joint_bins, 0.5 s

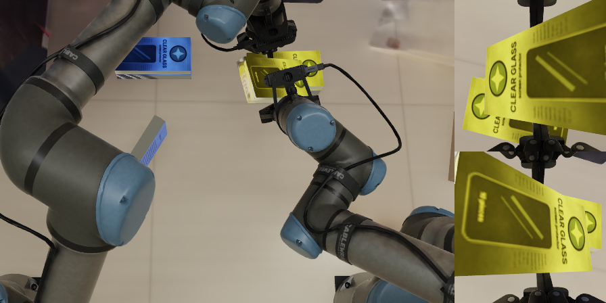R joints -35 -79 -138 -37 66 36, 426 -196 144, 50 -2 -87, 23 -96 16, 0. L joints -120 -129 -63 -79 75 137, 539 -164 151, -18 -20 -96, -24 96 -16, 0. Camera 1 -1 1236, 28 -6 -96, -1 -100 6

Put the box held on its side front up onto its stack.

135 105 141 105 99 143 1 138 126 110 165 98 150 0
